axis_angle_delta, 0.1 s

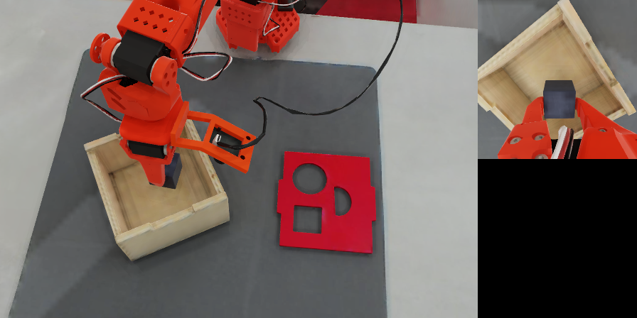R 227 -74 71, 4 0 -100, -100 9 -4, 28. Camera 428 33 521, -43 -6 -90, -12 99 -1

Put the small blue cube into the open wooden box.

position: 0.2 0.0 -0.9; rotation: 0.29 0.93 0.23 1.0; gripper: 0.0
